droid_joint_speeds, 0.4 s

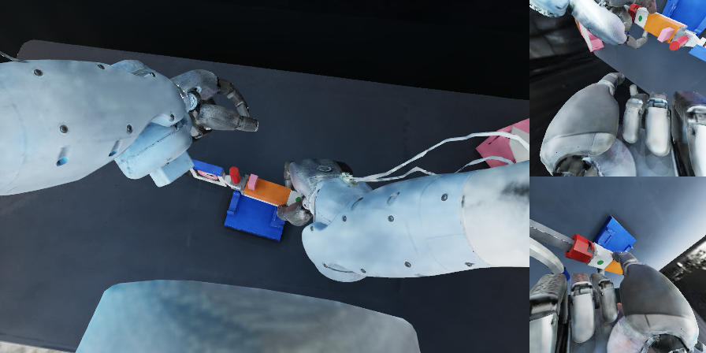R joints 127 -8 -65 111 -25 -36 -28, 404 -44 84, -6 23 -97, -95 29 13, 28, tips -53 -75 197, -50 -111 198, -27 -76 98, -7 -80 92, 11 -87 83. L joints 143 -10 -68 103 25 -13 -7, 483 22 218, -7 -67 -74, 73 47 -50, 22, tips -46 81 195, -45 111 195, -22 76 100, -3 78 94, 16 85 83. Camera 201 -15 773, 33 2 -94, 5 -100 0

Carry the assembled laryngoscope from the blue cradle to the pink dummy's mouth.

[0.10, -0.20, -0.32, -0.04, 0.15, -0.01, 0.18, 0.84, 0.000, 0.000, 0.000, 0.000, 0.000, 0.000, 0.000, 0.000, 0.000, 0.000, 0.000, 0.000, 0.000, 0.000, 0.000, 0.00, 0.00, 0.00, 0.00, 0.00, 0.00, 0.00, 0.75, 0.000, 0.000, 0.000, 0.000, 0.000, 0.000, 0.000, 0.000, 0.000, 0.000, 0.000, 0.000, 0.000, 0.000, 0.000]
